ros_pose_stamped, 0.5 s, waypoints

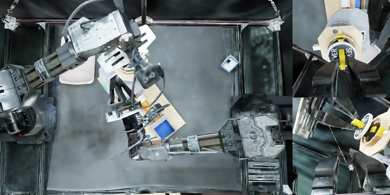R 112 84 287, 95 27 13, 24 -42 -88, 18. L 181 49 290, 1 1 -100, -60 80 0, 10. Camera 7 6 846, 10 -2 -99, 0 -100 2
right_pose: {position: {x: 0.1125, y: 0.0843, z: 0.2874}, orientation: {x: -0.605, y: 0.260, z: -0.586, w: 0.472}}
right_gripper: {position: 0.0177}
left_pose: {position: {x: 0.1810, y: 0.0491, z: 0.2898}, orientation: {x: -0.314, y: 0.949, z: 0.004, w: 0.009}}
left_gripper: {position: 0.0096}

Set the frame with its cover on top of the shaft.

right_pose: {position: {x: 0.1125, y: 0.0843, z: 0.2875}, orientation: {x: -0.605, y: 0.261, z: -0.586, w: 0.472}}
right_gripper: {position: 0.0193}
left_pose: {position: {x: 0.1814, y: 0.0487, z: 0.2850}, orientation: {x: -0.312, y: 0.950, z: 0.005, w: 0.009}}
left_gripper: {position: 0.0000}
